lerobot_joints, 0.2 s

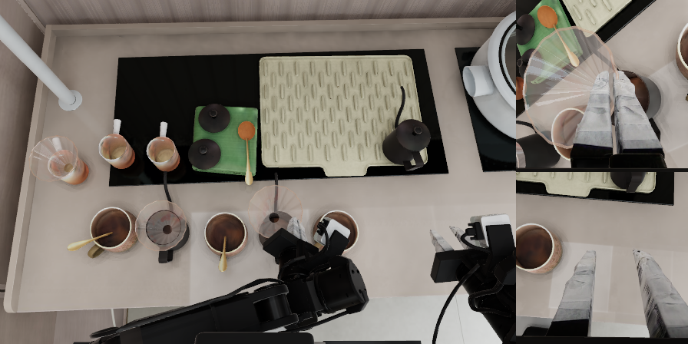R joints -1 58 -53 30 5 -4, 247 -322 221, 74 7 -67, 10 -100 0, 34. L joints -74 127 -114 44 52 -17, 270 -80 164, 79 -9 -61, -43 -79 -44, 5. Camera 154 -1 853, 30 -1 -95, 0 -100 1
{"right_j1.pos": -1.1, "right_j2.pos": 58.2, "right_j3.pos": -53.3, "right_j4.pos": 29.7, "right_j5.pos": 5.0, "right_j6.pos": -4.3, "right_grip.pos": 34, "left_j1.pos": -73.6, "left_j2.pos": 127.0, "left_j3.pos": -113.6, "left_j4.pos": 43.5, "left_j5.pos": 52.0, "left_j6.pos": -16.8, "left_grip.pos": 5}

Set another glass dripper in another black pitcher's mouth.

{"right_j1.pos": -1.1, "right_j2.pos": 58.2, "right_j3.pos": -53.3, "right_j4.pos": 29.7, "right_j5.pos": 5.0, "right_j6.pos": -4.3, "right_grip.pos": 34, "left_j1.pos": -75.8, "left_j2.pos": 129.1, "left_j3.pos": -115.2, "left_j4.pos": 45.8, "left_j5.pos": 53.3, "left_j6.pos": -19.0, "left_grip.pos": 0}
